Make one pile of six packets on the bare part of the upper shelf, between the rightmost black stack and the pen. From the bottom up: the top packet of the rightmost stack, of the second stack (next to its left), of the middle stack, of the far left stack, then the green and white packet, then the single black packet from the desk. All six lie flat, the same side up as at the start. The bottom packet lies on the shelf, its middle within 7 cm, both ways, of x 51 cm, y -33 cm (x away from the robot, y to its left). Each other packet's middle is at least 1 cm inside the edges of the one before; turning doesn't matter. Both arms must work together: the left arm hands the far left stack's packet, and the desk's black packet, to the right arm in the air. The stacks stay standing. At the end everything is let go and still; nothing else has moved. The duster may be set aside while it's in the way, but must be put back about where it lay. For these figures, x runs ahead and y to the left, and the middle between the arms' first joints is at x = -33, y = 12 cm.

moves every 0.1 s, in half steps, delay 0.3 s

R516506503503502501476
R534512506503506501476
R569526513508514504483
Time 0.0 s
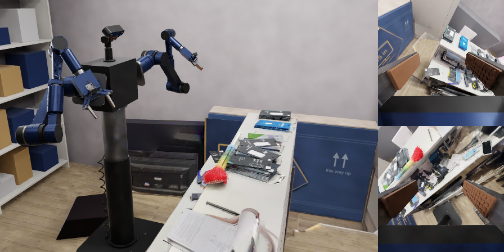C520 R412609590553582479424535446076 L521608826574562473497462408077

R597536519510518505500
R609548517512522508500
R618552520512522508500
R621554521512520510500
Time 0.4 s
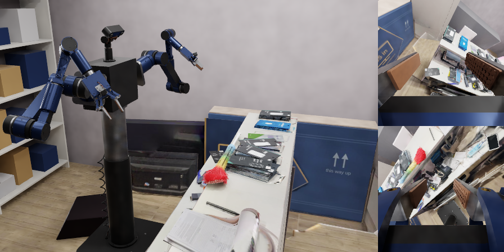C520 R424611593553582480421540453049 L521608826574562473497462408077

R620554524512520510500
R623552527514520508500
R626552528514520508500
R626552528514520508500
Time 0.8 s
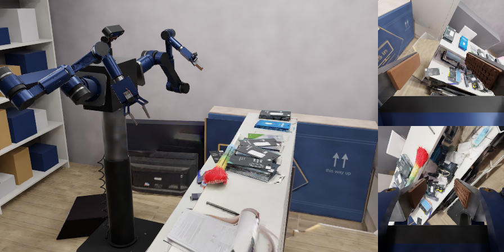C520 R447618597548585480414542470050 L521608826574562473497462408077

R627554532515520505500
R627552532515520505500
R624552530515520505500
R627550532515522505500
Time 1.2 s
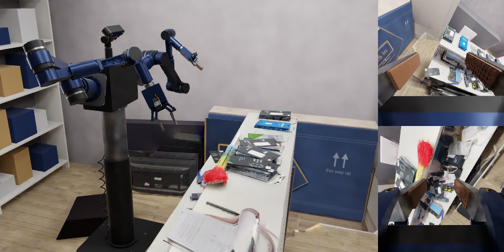C520 R478628602541589482409541493050 L521608826574562473497462408077

R627552532515522505500
R620548534515518505500
R612546531513516506500
R579534524508512504500
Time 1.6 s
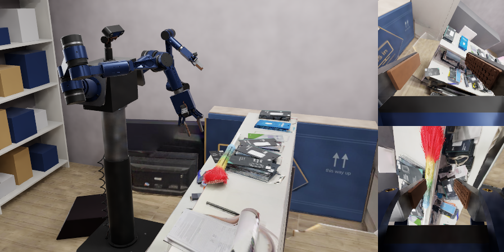C520 R506637606537592486409539514050 L521608826574562473497462408077

R547526519505508502500
R519516512
R505508507
R500506504
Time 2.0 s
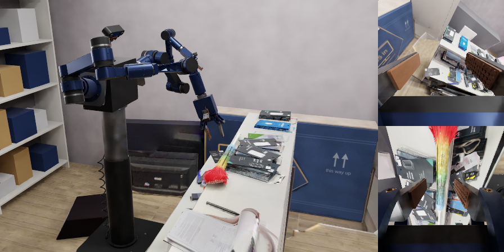C520 R526643611533594489410535527050 L521608826574562473497462408077

R499506503
R499506503
R499506503
R499506503
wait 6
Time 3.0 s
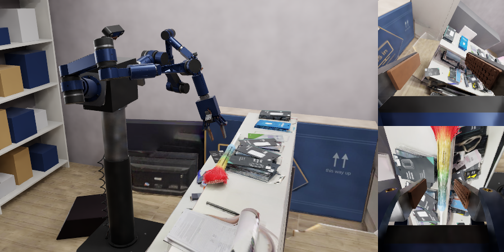C520 R528644611533594489411534529050 L521608826574562473497462408077

R498510490
R497520480
R492542456500502500500
R489560431
R488574421500504500500
R487578419500506500500
R496566448
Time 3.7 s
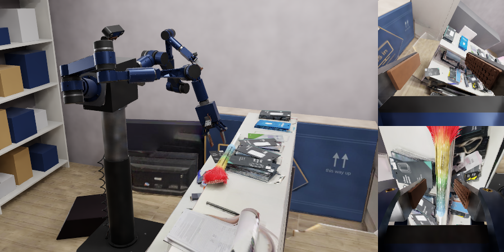C520 R527651606533594490411534529050 L521608826574562473497462408077

R506554476
R510542492
R509532495
R506516498500500500469
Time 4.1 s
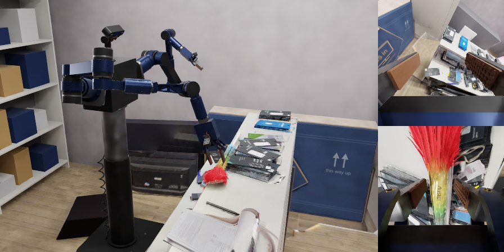C520 R526665593533594489412534532050 L521608826574562473497462408077

R502506499500500500469
R500500500500500500478
R500500500500500500489
R500500500500500500489
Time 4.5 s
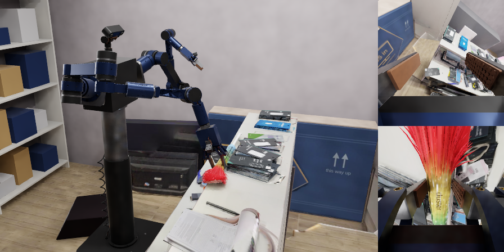C520 R528670592533594489412535531037 L521608826574562473497462408077

R500500500500500500489
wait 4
R496482501
R491464503
R461444504
R432428500
R398454491
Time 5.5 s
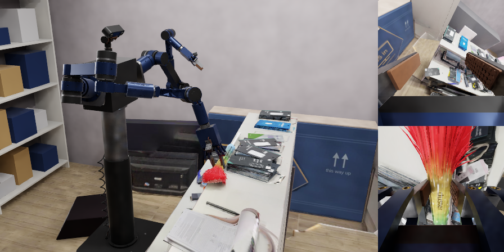C520 R527669592532594489411534531032 L521608826574562473497462408077

R371488486
R358506480
R359512478
R370538467
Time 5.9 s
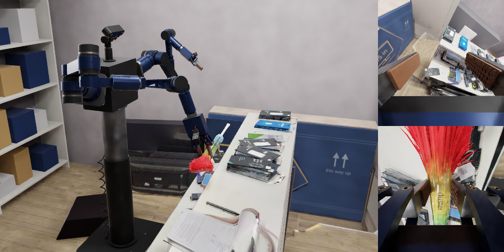C520 R510659593533594489411535530032 L521608826574562473497462408077

R381560457
R403588446501500502490
R423608443
R437620440
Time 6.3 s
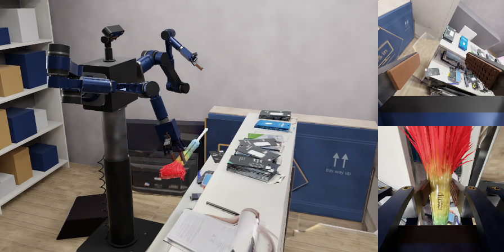C520 R482665588533594489411535530032 L521608826574562473497462408077

R445624437
R445628439
R445628439
R449630444
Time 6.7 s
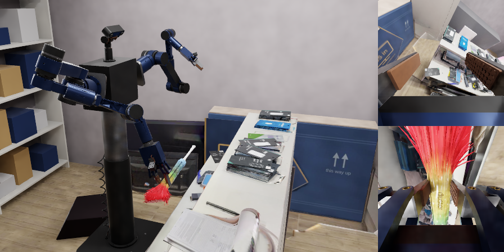C520 R468687577533594490411535529032 L521608826574562473497462408077

R453630447
R466636461
R482642475
R495624493
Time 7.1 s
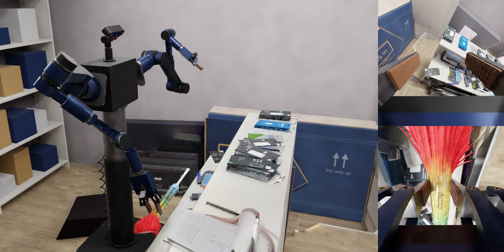C520 R459713564533594489411535530032 L521608826574562473497462408077

R503604501
R506570504
R501542504
R501518502500500500520
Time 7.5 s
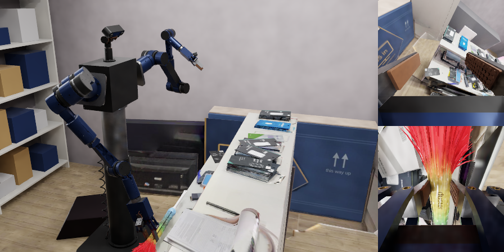C520 R457739558532594489411534530032 L521608826574562473497462408077

R500506500500500500520
R500500500500500500516
hold
hold
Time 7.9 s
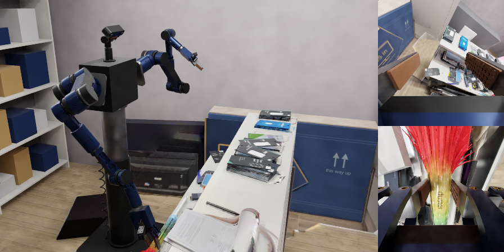C520 R458747558532594489411534530041 L521608826574562473497462408077

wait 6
R496484501
R491468503
R481430505
R474400510
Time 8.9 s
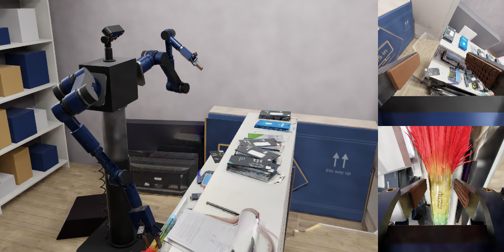C520 R457747559532594489411534530050 L521608826574562473497462408077

R497378510498500494500
R520368514496500489500
R535366519495500487500
R539366519495500487500
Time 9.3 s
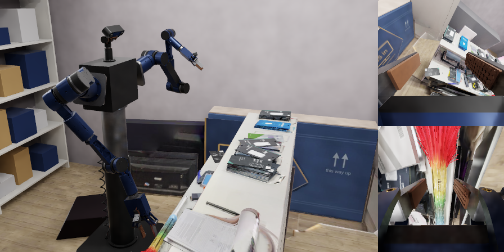C520 R453731562533594490411534530050 L521608826574562473497462408077

R542368521495500487500
R542368521495500487500
R545366524497500486500
R547366523497500486500
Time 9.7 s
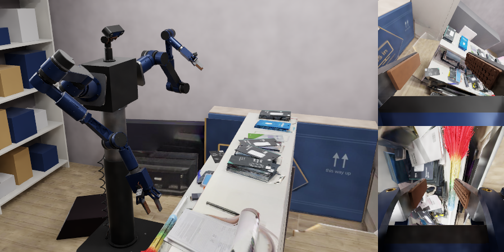C520 R459707566540591487414542529050 L521608826574562473497462408077

R559372527497500486500
R571378531496500484500
R589394537494500485482
R603410541494500485482
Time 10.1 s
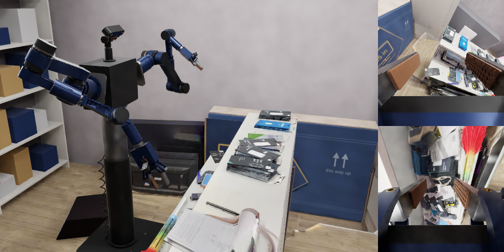C520 R469676571548586484418551527050 L521608826574562473497462408077

R618432548496498484487
R623452550497496486500
R628466551495496487500
R630474550495498487500
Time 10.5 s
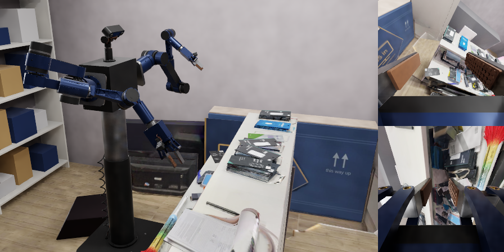C520 R487656578557580481424560526031 L521608826574562473497462408077

R630480550496498489500
R630480550496498489500
R630480552496498489500
R628480551496498489500
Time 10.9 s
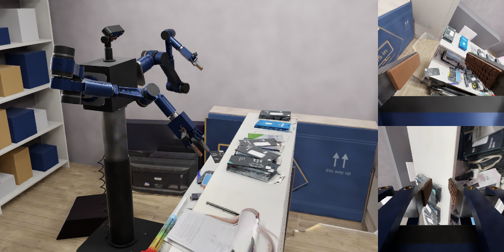C520 R514649587564574479430568524030 L521608826574562473497462408077

R619496545497498491500
R611514540498498490500
R571542525
R535566508
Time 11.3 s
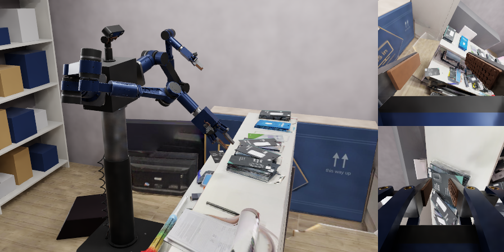C520 R541645595570567477436574521030 L521608826574562473497462408077

R516562503
R510546498
R504524500
R500508500
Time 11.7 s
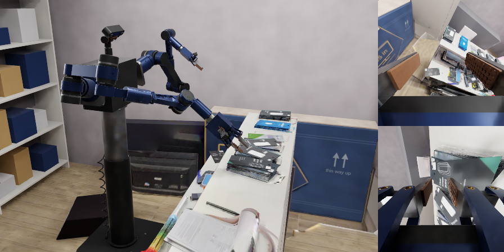C520 R555651599573564477439577520030 L521608826574562473497462408077

hold
hold
R500502500
R500504500
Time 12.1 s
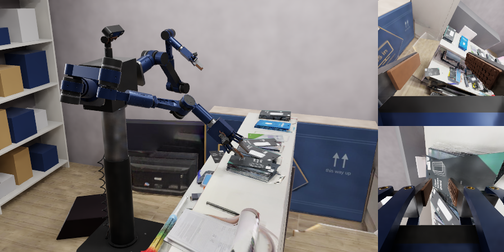C520 R556657599573564477439577520030 L521608826574562473497462408077

R501504502
R500506500
R500506500
R500506500
R498504501
R498504501
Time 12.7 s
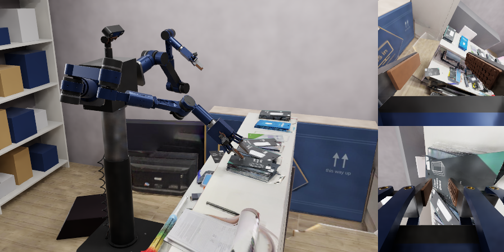C520 R556657599573564477439577520030 L521608826574562473497462408077

R500506500
R500506500
R500504500
R500504500
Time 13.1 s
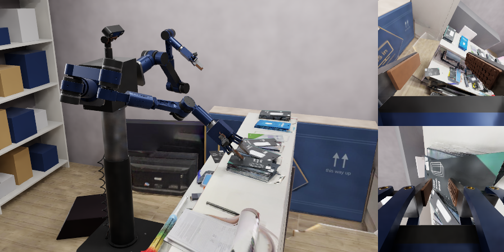C520 R556659599573564477439577520030 L521608826574562473497462408077

R501506502
R500506500
R500506500
R500500500
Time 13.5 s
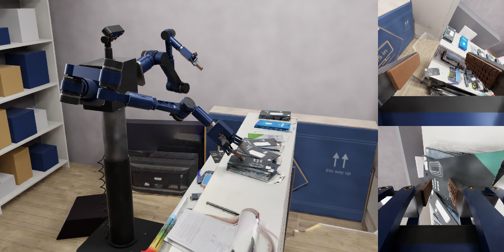C520 R556660599573564477439577520030 L521608826574562473497462408077

R500500500
hold
hold
R500502500
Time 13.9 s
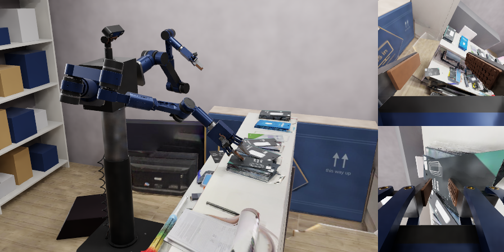C520 R556660599573564477439577520030 L521608826574562473497462408077

R500504500
R491504503
R481502507
R474502510
R472502510
R474502510
R476500509
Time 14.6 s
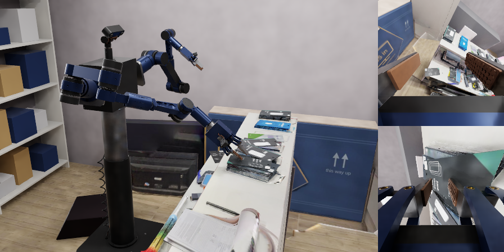C520 R554660600574563477440577520030 L521608826574562473497462408077

R474490510
R473476508
R444482515
R416492521
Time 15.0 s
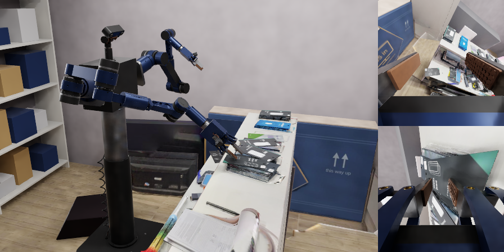C520 R549660602574564477439577520030 L521608826574562473497462408077

R425510517
R445526512
R474536503
R499540498
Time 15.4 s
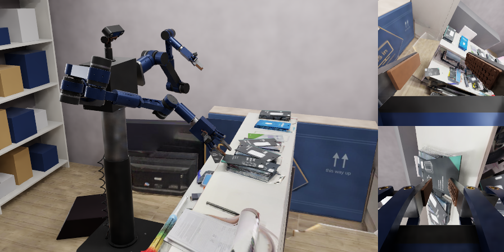C520 R536658607573564478439577520030 L521608826574562473497462408077

R506524498
R500508500
hold
hold
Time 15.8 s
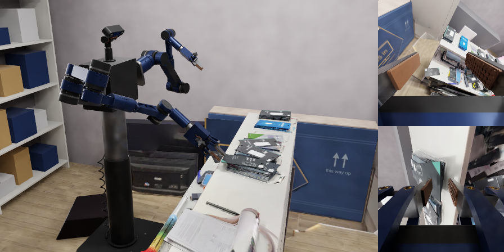C520 R531664606573564477439577520030 L521608826574562473497462408077

R516502498
R533504496
R538504494
R537502490
R516500496498500501470
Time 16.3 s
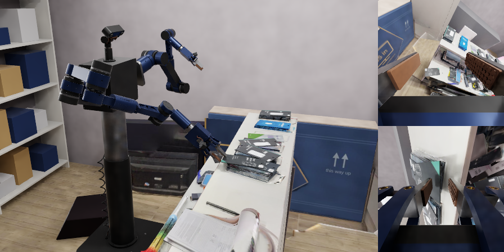C520 R533666606573564477439577520030 L521608826574562473497462408077

R495500504498500501470
R493500505500500500479
R498502501500500500480
R500502500500500500481
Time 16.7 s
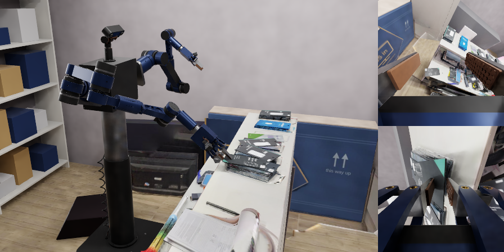C520 R539665604573564476439577520021 L521608826574562473497462408077

R500500500500500500481
hold
R502484499
R504466499
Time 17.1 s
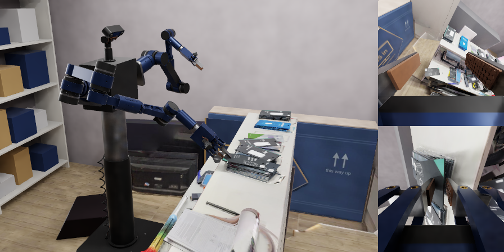C520 R538665605573564476439577519020 L521608826574562473497462408077

R507430497
R511400496500500500482
R518374496501502497484
R519362495501502497488
R515390454501500497493
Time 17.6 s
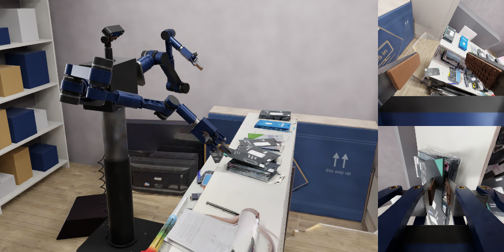C520 R539656605573565477438576519015 L521608826574562473497462408077

R509422411501502497500
R506464372499506498500
R507488359499504496500
R505504353499504498498
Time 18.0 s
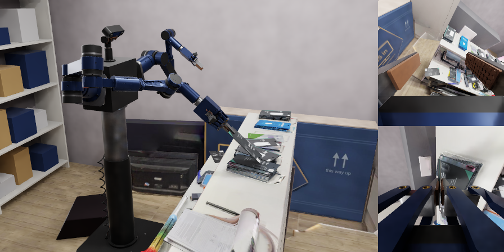C520 R542633599573564477439577520002 L521608826574562473497462408077

R503504354499506498498
R503512360501506497498
R504522362
R501564412499504498498
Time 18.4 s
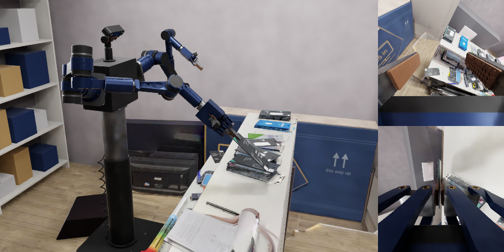C520 R544629571574563475441578520002 L521608826574562473497462408077

R499600462
R489606493
R479592501
R471580509
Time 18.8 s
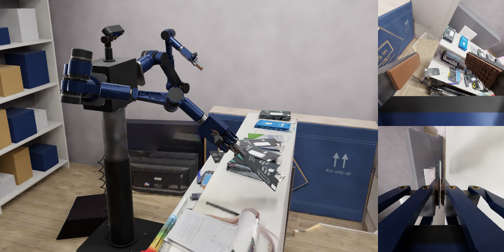C520 R545638547574561472443579522002 L521608826574562473497462408077

R467576510
R473572508
R480566503499500503494
R484554504501500502492
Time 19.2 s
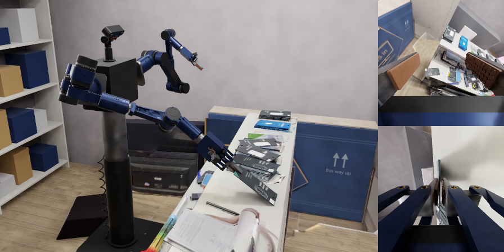C520 R541655548575560472444580521006 L521608826574562473497462408077

R489544504501498502490
R494522502500500500513
R500502500500500500511
R500498500500500500510
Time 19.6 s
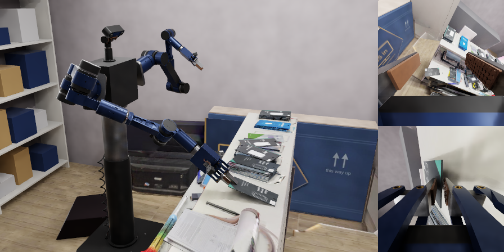C520 R538667549575561472443580521013 L521608826574562473497462408077

hold
hold
hold
hold
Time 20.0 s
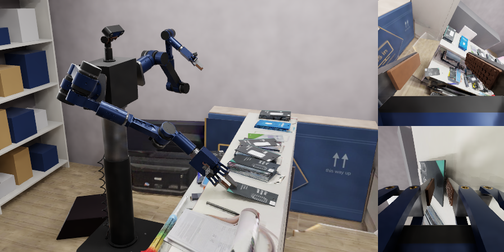C520 R537670549574561473443579522022 L521608826574562473497462408077

R485496506
R470490511
R456458519
R446428527
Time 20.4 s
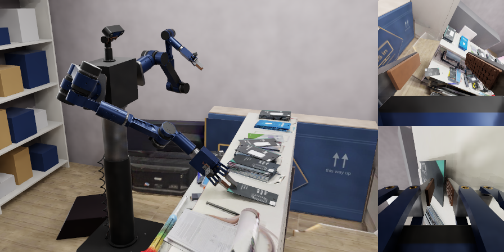C520 R536669550574561473443579522022 L521608826574562473497462408077

R466412558501498502500
R487410586
R530442615502496499508
R562476626500496500508
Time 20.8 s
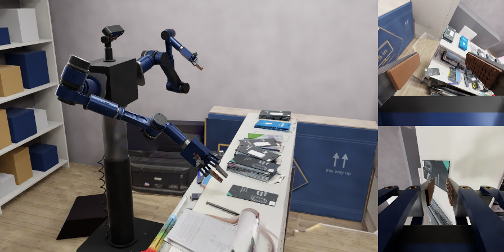C520 R527660556573562472442578522022 L521608826574562473497462408077

R571492638501496502505
R571492640
R571492638
R571492640500496500500
